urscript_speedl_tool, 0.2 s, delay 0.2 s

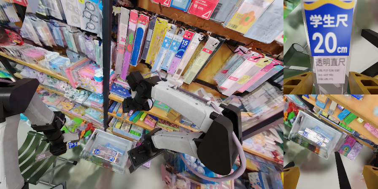R 65 459 344, -6 96 27, 96 -1 27, 76. L -298 732 205, 3 99 -11, 51 -11 -86, 41. Camera 563, 16 69 70, 97 -23 0

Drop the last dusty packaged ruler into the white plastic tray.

speedl(in_tool([-0.121, -0.011, 0.202, -0.14, -0.22, 0.25]), a=5) # right
rq_move(68) # right
speedl(in_tool([0.252, 0.031, 0.105, 0.06, -0.02, 0.52]), a=5) # left
rq_move(158) # left
